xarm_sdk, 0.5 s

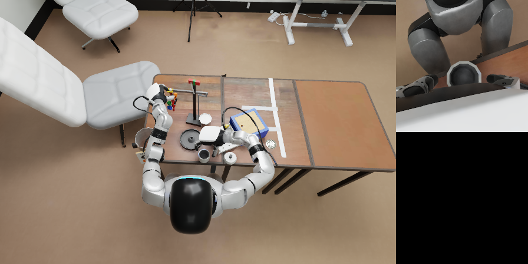R 270 -45 75, -40 18 -90, 36 93 3, 73, tips -20 91 174, -20 178 178, -20 111 95, -39 113 88, -57 125 83. L 526 133 198, 47 -61 -64, 82 57 5, 11, tips 5 123 166, 5 146 168, 13 112 98, 34 115 95, 53 125 92. Camera -173 -20 1067, 49 1 -87, 4 -100 0
right.set_servo_cartesian([269.5, -44.7, 75.0, 178.3, -25.7, 159.9])
right.set_gripper_position(588)
right.move_thumb(-20.4, 90.6, 174.5)
right.move_index(-20.2, 178.3, 178.2)
right.move_middle(-19.9, 111.3, 94.5)
right.move_ring(-39.5, 113.5, 88.4)
right.move_little(-57.4, 124.9, 83.5)
left.set_servo_cartesian([525.7, 133.3, 197.8, 175.3, 50.1, 121.5])
left.set_gripper_position(91)
left.move_thumb(5.2, 123.4, 165.8)
left.move_index(4.7, 146.0, 168.4)
left.move_middle(13.4, 112.2, 97.6)
left.move_ring(33.7, 114.5, 94.8)
left.move_little(53.0, 124.6, 92.0)

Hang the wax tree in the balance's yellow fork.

right.set_servo_cartesian([270.2, -41.7, 43.6, 179.0, -25.1, 159.6])
right.set_gripper_position(649)
right.move_thumb(-20.4, 91.3, 174.4)
right.move_index(-20.2, 177.6, 178.1)
right.move_little(-57.4, 125.0, 83.3)
left.set_servo_cartesian([526.0, 133.1, 195.0, 175.6, 50.1, 121.8])
left.set_gripper_position(23)
left.move_thumb(5.1, 123.0, 166.0)
left.move_index(4.7, 145.9, 168.3)
